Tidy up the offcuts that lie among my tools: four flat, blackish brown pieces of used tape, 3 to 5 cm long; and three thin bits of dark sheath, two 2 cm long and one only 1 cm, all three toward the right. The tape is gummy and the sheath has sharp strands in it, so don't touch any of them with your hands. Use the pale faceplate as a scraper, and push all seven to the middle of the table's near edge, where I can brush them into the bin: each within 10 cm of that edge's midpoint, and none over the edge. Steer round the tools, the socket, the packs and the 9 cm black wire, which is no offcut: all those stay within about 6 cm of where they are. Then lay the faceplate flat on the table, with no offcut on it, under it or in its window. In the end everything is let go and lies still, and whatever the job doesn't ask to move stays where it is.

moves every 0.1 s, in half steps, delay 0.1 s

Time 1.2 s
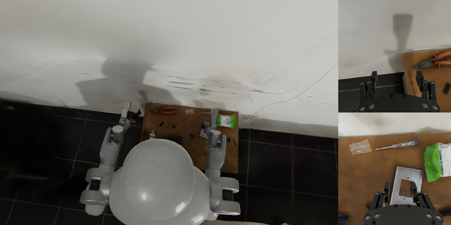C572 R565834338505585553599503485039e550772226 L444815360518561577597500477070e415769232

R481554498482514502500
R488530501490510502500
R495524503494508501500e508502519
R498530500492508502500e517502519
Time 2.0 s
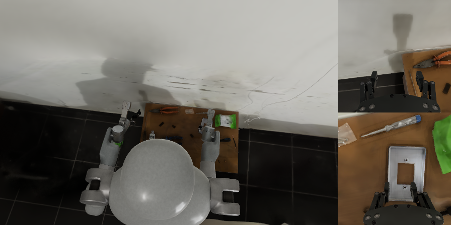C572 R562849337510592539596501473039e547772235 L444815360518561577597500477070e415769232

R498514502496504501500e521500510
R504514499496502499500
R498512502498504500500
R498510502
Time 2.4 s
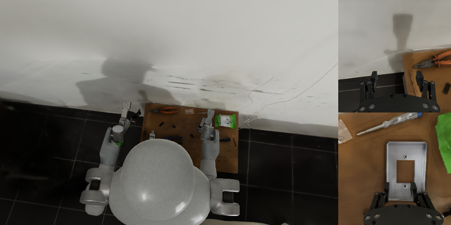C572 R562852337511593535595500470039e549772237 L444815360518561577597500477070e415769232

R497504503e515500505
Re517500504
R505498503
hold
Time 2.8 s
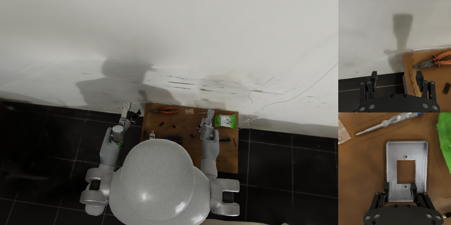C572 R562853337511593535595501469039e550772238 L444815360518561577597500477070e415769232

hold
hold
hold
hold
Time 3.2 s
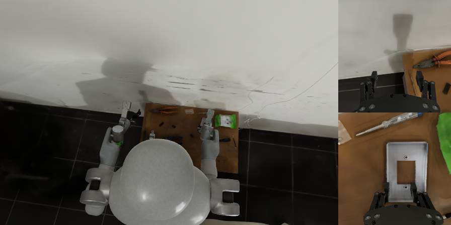C572 R562853337511593535595500469039e550772238 L444815360518561577597500477070e415769232

hold
R499502504
R498504511
R497504515
R497502515e520498518
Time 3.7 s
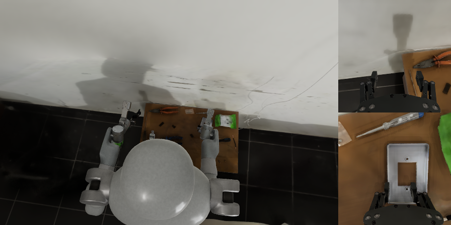C572 R562854338511593535595500469039e550772239 L444815360518561577597500477070e415769232

R495502515e524498517
R505502511
R500502510
R499502513
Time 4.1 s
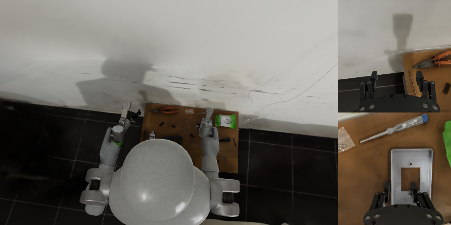C572 R561854341511593535595501469039e554772242 L444815360518561577597500477070e415769232

R497502515e519496520
R497502515e523496519
R505504513
R500502510
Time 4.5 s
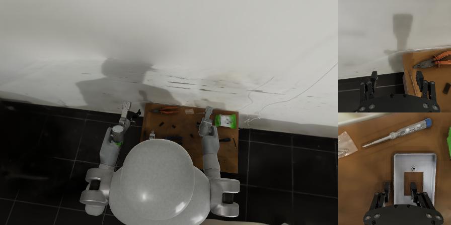C572 R560855344511593535595501469039e556771245 L444815360518561577597500477070e415769232

R499504506
R498508502
R500508500e518496508
R500508500e522496507
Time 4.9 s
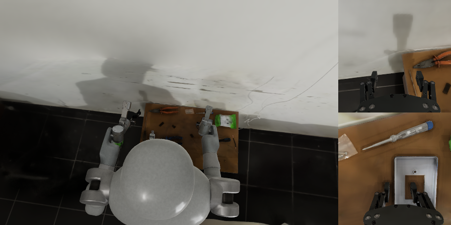C572 R560856345511593535595501468039e556771247 L444815360518561577597500477070e415769232

R506508501
R502508500
R502508500
R502510500
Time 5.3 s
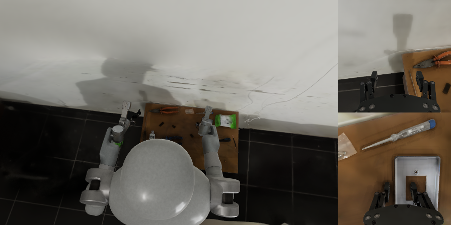C572 R560858345511593535595501469039e559771247 L444815360518561577597500477070e415769232

R500500500
R500500500500500500500
hold
hold
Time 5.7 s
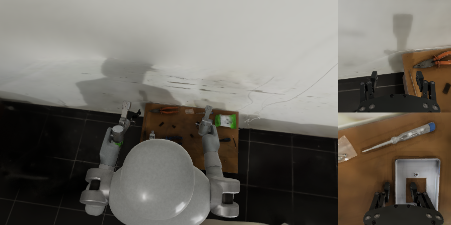C572 R560858346511593536595501469038e559771248 L444815360518561577597500477070e415769232

R500504498
R500506498
R500506498500500500462
R499506496498500500462
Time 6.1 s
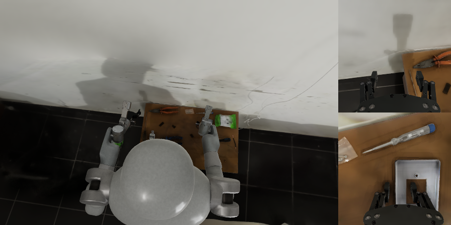C572 R560858346511593536595501469038e559771248 L444815360518561577597500477070e415769232

R497504497498500500475
R499502496498500500481
R499502496500500500481
R499502496500500500481
R499502496
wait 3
R495482489498496500490
R491462479496490499490
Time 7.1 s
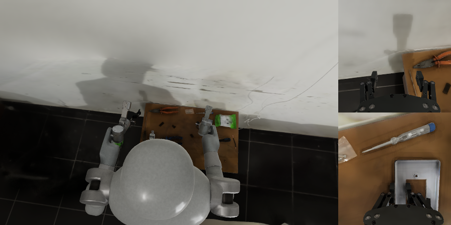C572 R560858345511593535595501469020e560771247 L444815360518561577597500477070e415769232

R512446479495480495490
R527442475492470494490
R541458464492466492490
R546476457492466492490
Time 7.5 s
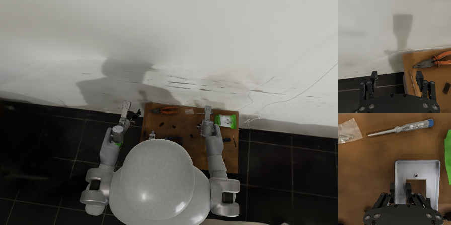C572 R561849339507595531599497486020e567770242 L444815360518561577597500477070e415769232

R550488448491466490490e608462480
R550490450491466490490e611450485
R554490449491464488490
R550490450490464490490
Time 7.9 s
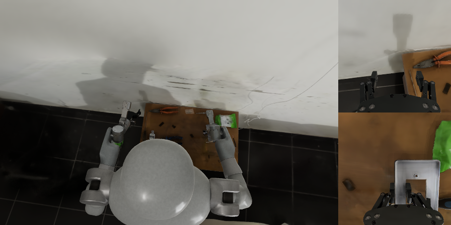C572 R570847328505597526599492511020e586762238 L444815360518561577597500477070e415769232

R550490448490464490490
R551488452491464490490
R549486452492464492490
R549488452490466492490e566422512
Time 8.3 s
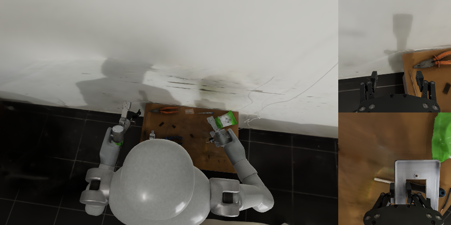C572 R578846316504598519592489537020e602750237 L444815360518561577597500477070e415769232

R549488452491466490490e558422513
R548486456491464490490
R545486453490464492490
R545486455492464492490
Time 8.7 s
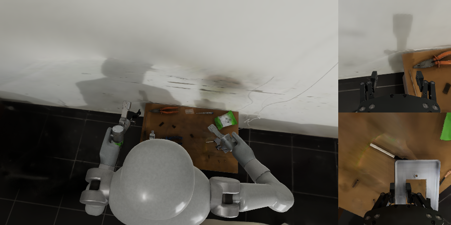C572 R587844304506599511579489560020e613735238 L444815360518561577597500477070e415769232

R545488453492464492490
R542490449490466492490
R542490449490466492490
R540490450490466494490
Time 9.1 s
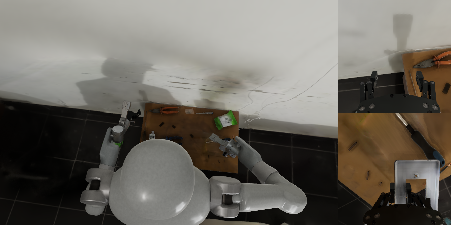C572 R596843293509599506560490579020e618725237 L444815360518561577597500477070e415769232

R542492449490466494490
R542492449490466492490
R524494472493480495490
R517500478495484497490
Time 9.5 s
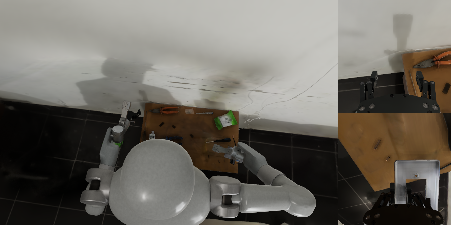C572 R604842282513599501540494592020e621718236 L444815360518561577597500477070e415769232

R521504475495478497490
R524506468493480497490
R514504480496488499490
R508508488497490497490
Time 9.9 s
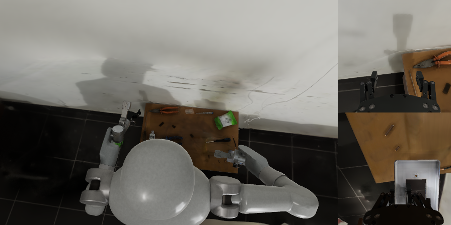C572 R608843277515599499527497596020e621716235 L444815360518561577597500477070e415769232

R506514492497488497490
R502516491496490499490
R501514494498490500490
R500512498498490500490
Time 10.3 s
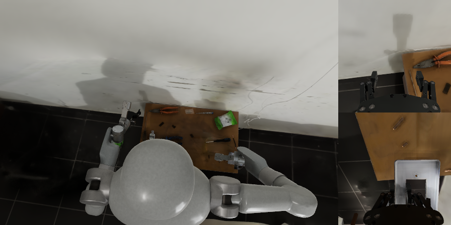C572 R610845275517598497520499598020e621717235 L444815360518561577597500477070e415769232

R501512496498492498490
R500512498498492498490
R500510500498492500490
R497504503
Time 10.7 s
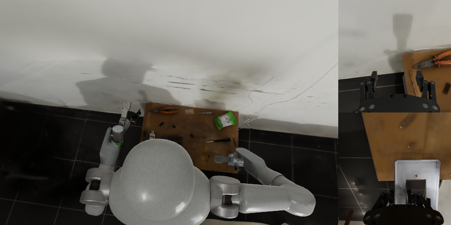C572 R611848274519598496515501599020e620718236 L444815360518561577597500477070e415769232

R497500505
R497498505
R497498505
R497498505
R497498505
R499498504
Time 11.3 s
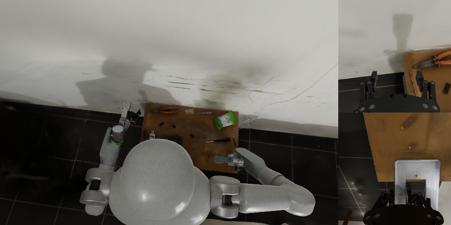C572 R611848274518598496514501599020e620719236 L444815360518561577597500477070e415769232

hold
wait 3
R499510496
R499518494
R494520493
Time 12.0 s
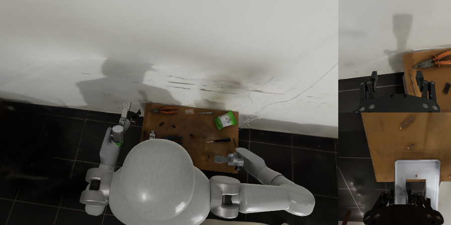C572 R611849274518598497513501599020e620719236 L444815360518561577597500477070e415769232

R493518495
R485512499
R480506501500496502490
R462504505500492502490
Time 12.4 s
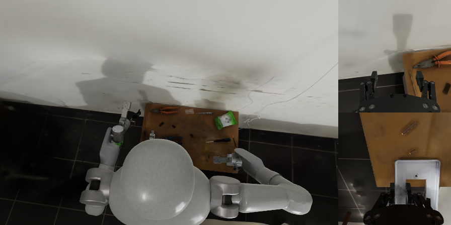C572 R609852274518598497513501599020e619722237 L444815360518561577597500477070e415769232

R448504508501490504490
R432506509499486506490
R430504510499486504490
R424504509501486504490
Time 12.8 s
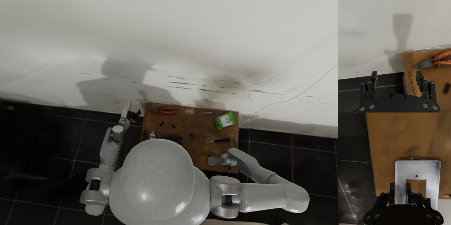C572 R599852275517599498504501600020e618725238 L444815360518561577597500477070e415769232

R426504509501484504490
R427504504499484504490
R425504505500484502490
R424504501500482502490
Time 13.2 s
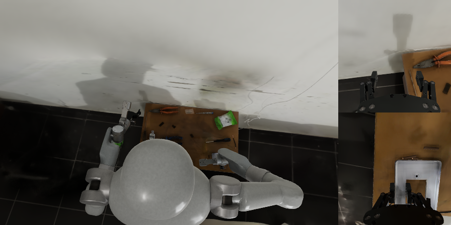C572 R585853277515599500492501600020e616730241 L444815360518561577597500477070e415769232

R424504499499482504490
R427502496499482504490
R427502496500482502490
R437502494500484502490e479532507
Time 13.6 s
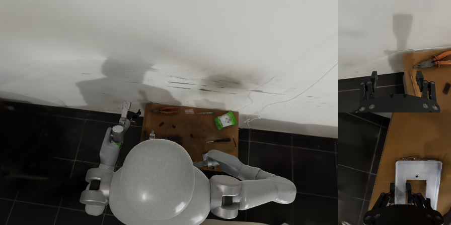C572 R571853276514599502479501598020e613736244 L444815360518561577597500477070e415769232

R443502494500486502490e482528504
R461504492498492502490
R474502494498496502490
R484480502499498504490
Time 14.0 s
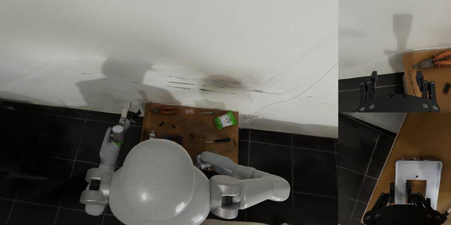C572 R562854275513599503471501596020e610740245 L444815360518561577597500477070e415769232

R483458506499502506490
R463468508498504511490
R440486507500506516490
R423494505498506519490
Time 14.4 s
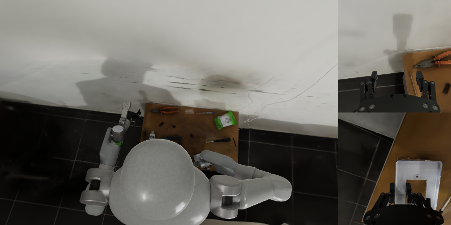C572 R556848276507600502472500596020e610739246 L444815360518561577597500477070e415769232

R451498499498504511490
R451502501498504511490
R436506500497506515490
R422508501498506517490
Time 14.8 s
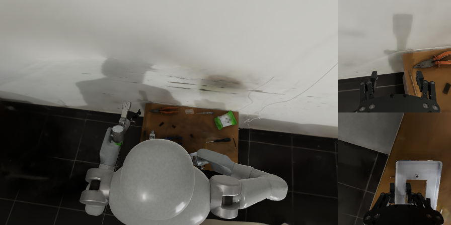C572 R544848276497600500476499597020e608742246 L444815360518561577597500477070e415769232

R447506500498504511490
R447506500499504513490
R434508501497506515490
R424510499496506517490
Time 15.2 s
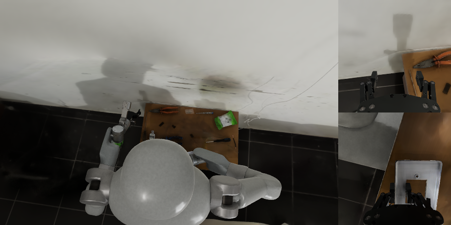C572 R532849277488599499479498598020e604747247 L444815360518561577597500477070e415769232

R447506500499504513490
R449502499498504511490
R434500501497506515490
R420496502496506519490
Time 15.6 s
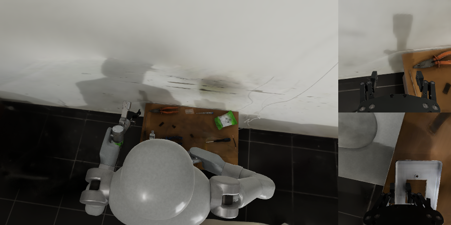C572 R520850277478598499482498598020e599752247 L444815360518561577597500477070e415769232

R449498499497504513490
R447496502498504511490e475522487
R434494501497506515490e468526487
R420490498496508519490
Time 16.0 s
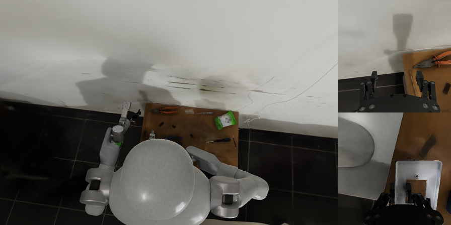C572 R508849278468595498486497599020e594757246 L444815360518561577597500477070e415769232

R449494499498506511490
R447492500498504511490
R434492501497506515490
R424490501496506519490
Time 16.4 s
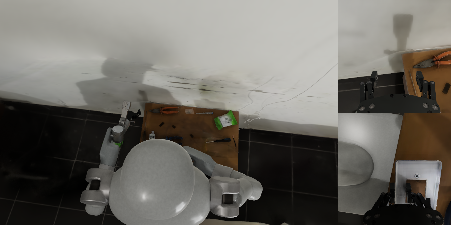C572 R495847278459591498490498599020e589761245 L444815360518561577597500477070e415769232

R449494499497504513490
R449494501496504511490
R434492501497506515490
R426490500498506517490
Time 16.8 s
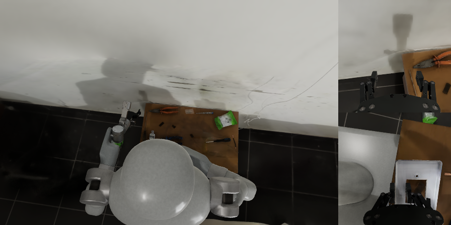C572 R483846279450586498493499600020e583764244 L444815360518561577597500477070e415769232

R448494497496506511490
R457502501498506511490
R461510501498504511490
R467510497496504509490
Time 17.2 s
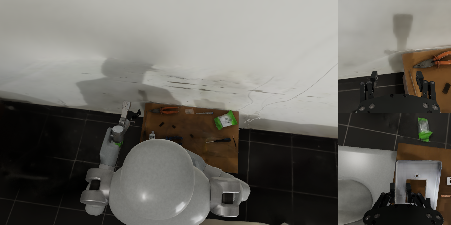C572 R473845279442581499497499600020e577767243 L444815360518561577597500477070e415769232

R471508500497504507490
R477506499499502506490
R481504498
R484504500497502505490
